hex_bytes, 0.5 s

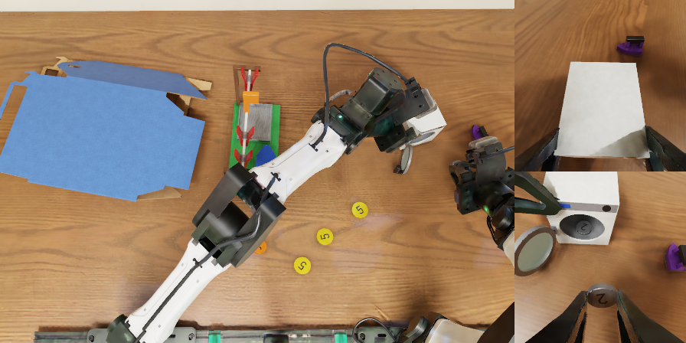R 398 802 277, -18 66 73, 95 -8 30, 23. L 310 805 379, 79 55 26, 32 -2 -95, 60. Camera 883, 0 95 32, 100 0 0

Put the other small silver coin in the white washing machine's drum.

7C57D69D280A9A7802D478008008008008008006CA
